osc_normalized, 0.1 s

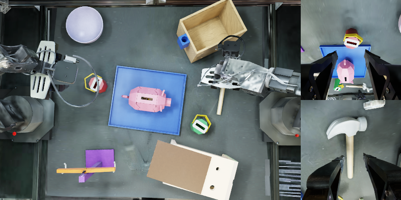R 104 -241 61, -4 -24 -97, -14 -96 24, 31. L 113 264 182, -4 -26 -96, 99 -14 0, 46. Camera 0 -8 853, 7 3 -100, 1 -100 -3

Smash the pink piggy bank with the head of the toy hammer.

[0.004, 0.010, -0.007, 0.012, -0.012, -0.007, -0.05, 0.000, 0.000, 0.000, 0.000, 0.000, 0.000, -0.51]
